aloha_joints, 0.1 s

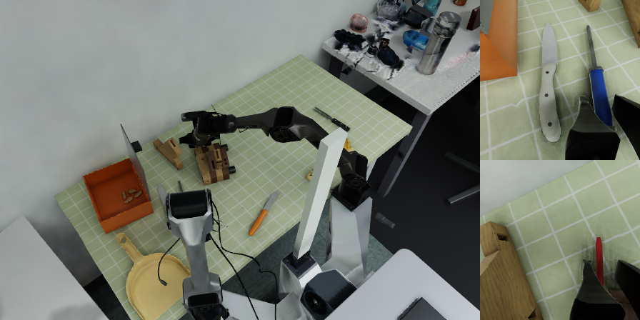R joints 36 140 -114 -26 50 74, 500 -33 28, 47 -7 -88, -39 -91 -13, 30. L joints -33 101 -16 -13 -40 2, 285 161 19, 68 -25 -69, -35 -94 0, 32. Camera -321 443 1147, 47 -39 -79, -64 -77 0
[-0.582, 1.770, -0.272, -0.230, -0.690, 0.038, 0.32, 0.620, 2.447, -1.996, -0.457, 0.869, 1.296, 0.30]

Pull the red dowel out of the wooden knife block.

[-0.582, 1.770, -0.272, -0.230, -0.690, 0.038, 0.32, 0.608, 2.459, -2.013, -0.456, 0.846, 1.285, 0.30]
